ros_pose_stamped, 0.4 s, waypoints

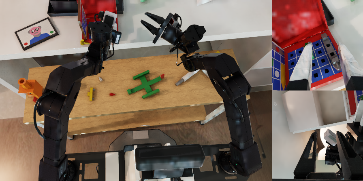R 515 -15 159, 52 82 25, -21 40 -89, 31. L 561 129 92, 96 -15 -25, -22 -94 -28, 38. Camera 6 55 705, 38 -3 -93, -6 -100 0
right_pose: {position: {x: 0.5153, y: -0.0145, z: 0.1586}, orientation: {x: -0.543, y: 0.286, z: -0.062, w: 0.787}}
right_gripper: {position: 0.0312}
left_pose: {position: {x: 0.5609, y: 0.1293, z: 0.0922}, orientation: {x: -0.771, y: 0.175, z: -0.611, w: 0.040}}
left_gripper: {position: 0.0377}

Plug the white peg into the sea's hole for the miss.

right_pose: {position: {x: 0.5153, y: -0.0145, z: 0.1586}, orientation: {x: -0.543, y: 0.285, z: -0.062, w: 0.787}}
right_gripper: {position: 0.0321}
left_pose: {position: {x: 0.5195, y: 0.1531, z: 0.1050}, orientation: {x: -0.749, y: 0.383, z: -0.535, w: 0.084}}
left_gripper: {position: 0.0379}
